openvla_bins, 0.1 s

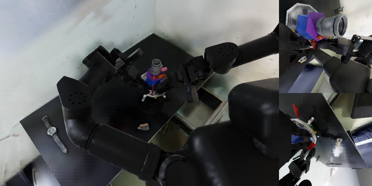R 97 -15 779, -63 36 69, -77 -15 -62, 13. L 39 -10 768, 70 65 29, -26 62 -74, 8. Camera 767, 1 -56 -83

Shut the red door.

128 128 128 128 128 128 0 128 128 128 128 128 128 15
